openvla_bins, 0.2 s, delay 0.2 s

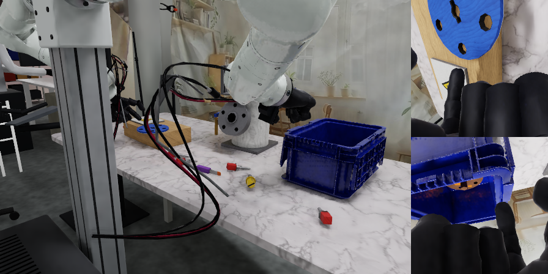R 224 -49 803, -13 50 86, -99 1 -16, 31, tips -18 -136 198, -7 -171 192, -30 -138 94, -13 -136 83, 2 -128 80. L -267 -87 1168, 92 27 28, -39 54 75, 47, tips -44 138 190, -31 187 187, -29 139 86, -18 136 76, 1 130 70. Camera 371, 0 -96 -29

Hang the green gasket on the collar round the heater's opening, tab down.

112 151 127 130 136 127 96 128 128 128 128 128 128 128 128 128 128 128 128 128 128 128 147 121 159 147 156 164 134 128 128 128 128 128 128 128 128 128 128 128 128 128 128 128
